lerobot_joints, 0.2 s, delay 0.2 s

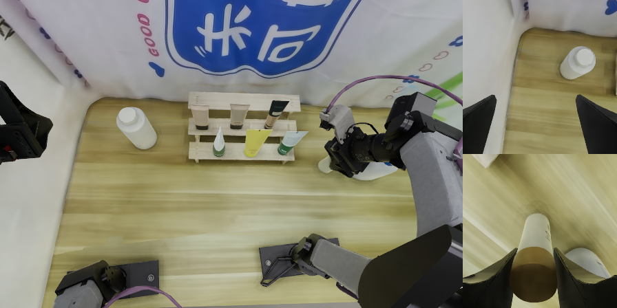R joints -34 83 57 -57 -22 -74, 228 -345 91, 30 25 -92, 66 -75 1, 38. L joints 15 58 76 -52 14 9, 275 271 315, 83 -1 -55, -1 -100 1, 87. Camera 85 -20 663, 31 -9 -95, -11 -99 6
{"right_j1.pos": -34.2, "right_j2.pos": 82.9, "right_j3.pos": 56.8, "right_j4.pos": -56.9, "right_j5.pos": -22.0, "right_j6.pos": -73.9, "right_grip.pos": 43, "left_j1.pos": 15.4, "left_j2.pos": 58.5, "left_j3.pos": 75.5, "left_j4.pos": -51.8, "left_j5.pos": 13.7, "left_j6.pos": 8.6, "left_grip.pos": 100}

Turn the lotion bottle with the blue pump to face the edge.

{"right_j1.pos": -29.6, "right_j2.pos": 70.9, "right_j3.pos": 46.8, "right_j4.pos": -42.1, "right_j5.pos": -5.5, "right_j6.pos": -12.5, "right_grip.pos": 26, "left_j1.pos": 15.4, "left_j2.pos": 58.5, "left_j3.pos": 75.5, "left_j4.pos": -51.8, "left_j5.pos": 13.7, "left_j6.pos": 8.6, "left_grip.pos": 100}
